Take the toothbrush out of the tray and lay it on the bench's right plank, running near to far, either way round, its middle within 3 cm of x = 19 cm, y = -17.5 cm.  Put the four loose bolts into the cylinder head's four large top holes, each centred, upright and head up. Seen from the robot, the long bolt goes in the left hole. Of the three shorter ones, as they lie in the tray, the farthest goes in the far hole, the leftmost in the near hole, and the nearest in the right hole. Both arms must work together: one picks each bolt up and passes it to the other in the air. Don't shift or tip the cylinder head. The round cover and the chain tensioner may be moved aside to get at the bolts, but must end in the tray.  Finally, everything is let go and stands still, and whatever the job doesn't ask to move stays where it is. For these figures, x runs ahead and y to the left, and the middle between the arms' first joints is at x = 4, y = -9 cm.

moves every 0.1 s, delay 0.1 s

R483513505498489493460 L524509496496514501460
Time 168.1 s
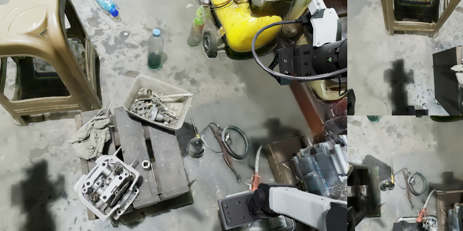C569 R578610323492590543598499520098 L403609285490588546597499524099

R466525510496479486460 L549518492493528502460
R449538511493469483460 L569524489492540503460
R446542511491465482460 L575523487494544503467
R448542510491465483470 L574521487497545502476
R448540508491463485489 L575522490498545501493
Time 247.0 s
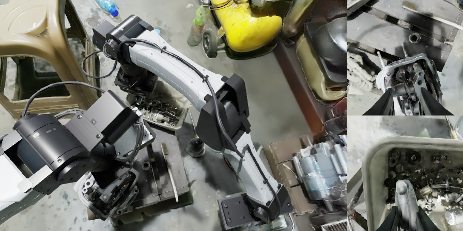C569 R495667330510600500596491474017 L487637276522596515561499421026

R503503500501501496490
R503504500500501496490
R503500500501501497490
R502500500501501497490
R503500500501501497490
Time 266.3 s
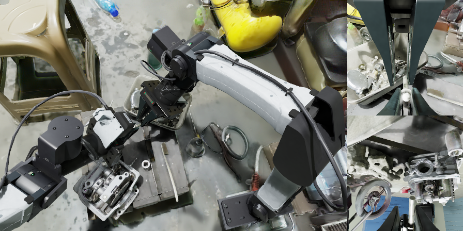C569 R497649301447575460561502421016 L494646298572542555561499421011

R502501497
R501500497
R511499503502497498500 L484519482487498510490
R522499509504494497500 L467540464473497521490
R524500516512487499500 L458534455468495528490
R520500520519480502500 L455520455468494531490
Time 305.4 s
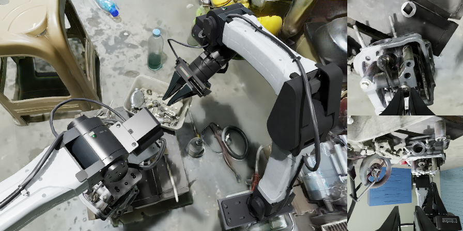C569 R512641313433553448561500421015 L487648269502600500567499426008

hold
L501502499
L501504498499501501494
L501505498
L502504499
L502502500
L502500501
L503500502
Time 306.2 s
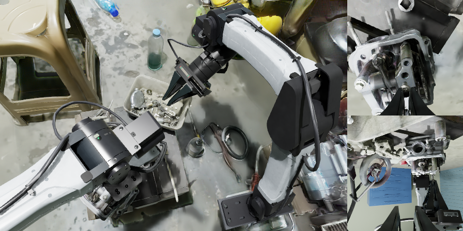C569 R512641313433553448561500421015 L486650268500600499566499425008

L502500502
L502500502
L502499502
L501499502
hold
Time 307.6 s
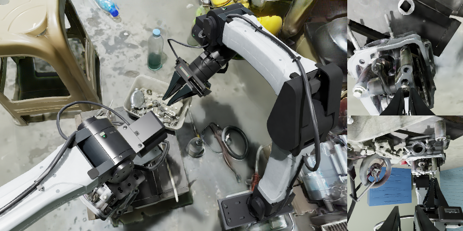C569 R512641313433553448561500421015 L487651268499600498566499425008

L501499501
L501500501
L501500501499500501494
L500501501
L502503502
L503503503499500501494
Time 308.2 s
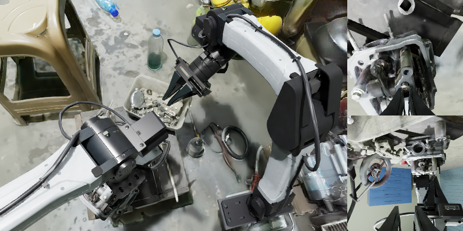C569 R512641313433553448561500421015 L487653268498600497566499425008

L504503504
L504501504
L504499504
L504499504
L504499504
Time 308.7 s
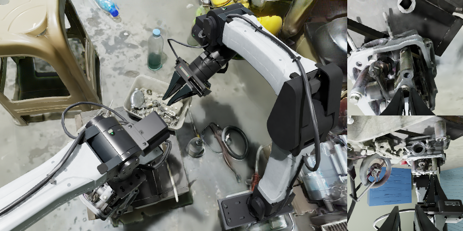C569 R512641313433553449561500421015 L487654268496600496566499425008

L504499504
L504499503
L503499503
L503499503
L503499503
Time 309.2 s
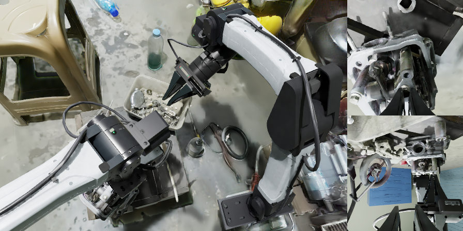C569 R512641313433553449561500421015 L487654268495600495566499425008

L503499502
L503499502
L503499502
L503499502
L503499503
L503499503
L503499502
L503499502
L503499502
L503499503
L502499502
L503499502
L503499502
L502499502
L502499502
L502499502
L501500500503500495494
L499500498506500491494
L499500498506500491494
L499502498509501488494
L499506497509501487494
L499507497509501487494
L499506497507501488494
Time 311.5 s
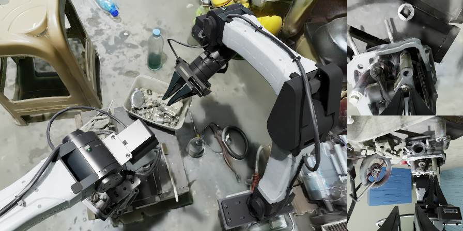C569 R512641313433553449561500421015 L487653268511599508566499425008

L499506498504501493494
L500506498501501495494
L500506498
L500506498
L500506498
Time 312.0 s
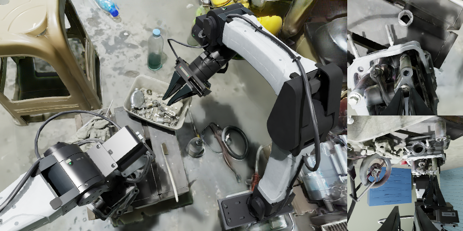C569 R512641313433553449561500421015 L487653268515598511566498425008

L500506498
L500506498
L500506498
L500506498
L500506498
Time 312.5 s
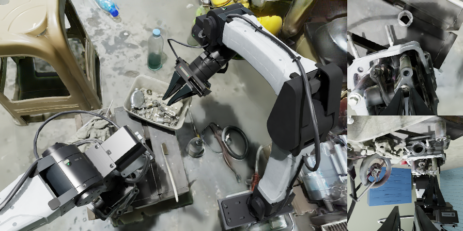C569 R512641313433553449561500421015 L487653268517598511566498425008

L499506497
L499506497
L498506497
L498506497
L498506497
L498506497
L498506497
L498506496
L498506497
L498506496
L498506497
L498506497
L498506497499501500520
L498506497499500500520
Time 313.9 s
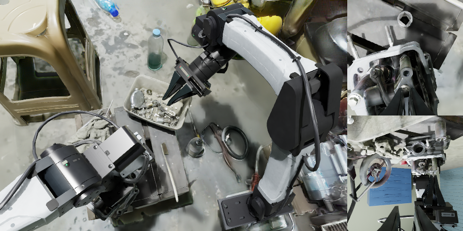C569 R512641313433553449561500421015 L487653268518598512566497425011

L497506495499500501515
L487508487495500506500
L484508485494500507500
L486505487494500506500
L487504488495500506500
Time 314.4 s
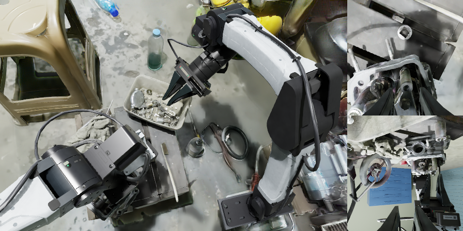C569 R512641313433553449561500421015 L489654270521597514565497424026

L491502491496500504500
L490496490496500505500
L488490490496500505500
L490481491496500504500
L494472495498500502500
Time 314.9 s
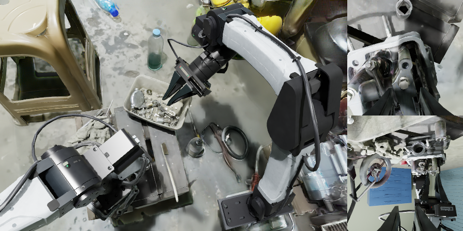C569 R512641313433553449561500421015 L484654265513599507566497425026

L488464494
L478462489499500500500
L474459492502500498500
L476458497504500496500
L487470501504501497500
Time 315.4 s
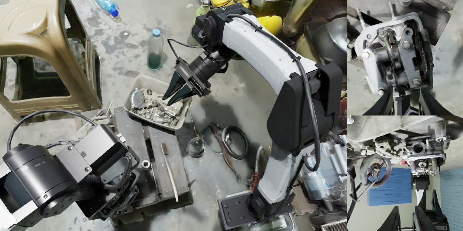C569 R512641313433553449561500421015 L477640263516598510567497425026

L495484501
L500495501
L501498502
L503497504
L503497504
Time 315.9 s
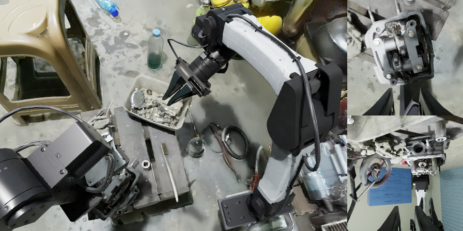C569 R512641313433553449561500421015 L475637262517598511566497425026

L503497504
L503499504
L502500503
L501500502
hold
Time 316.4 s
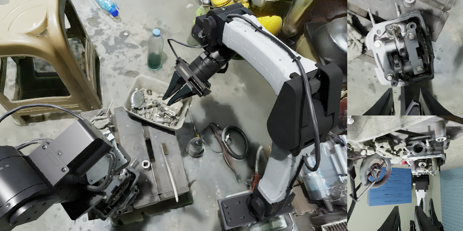C569 R512641313433553449561500421015 L475636263517598511565497424026

hold
hold
hold
hold
hold
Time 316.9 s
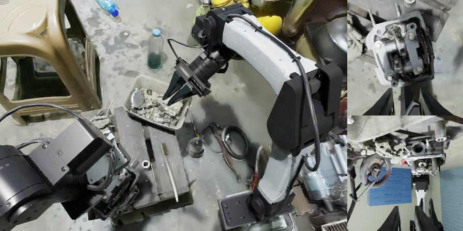C569 R512641313433553449561500421015 L476636263517598511565497424026

hold
hold
hold
hold
hold
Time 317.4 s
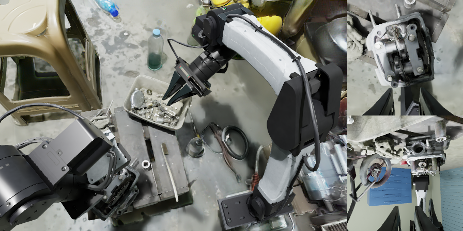C569 R512641313433553449561500421015 L476636263517598511565497424026

hold
hold
hold
hold
hold
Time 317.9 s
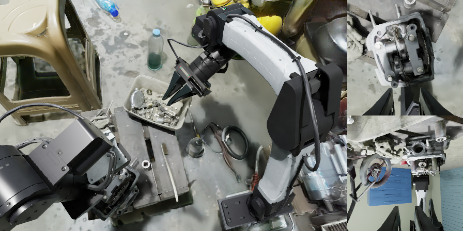C569 R512641313433553449561500421015 L476636263517598511565497424026

done
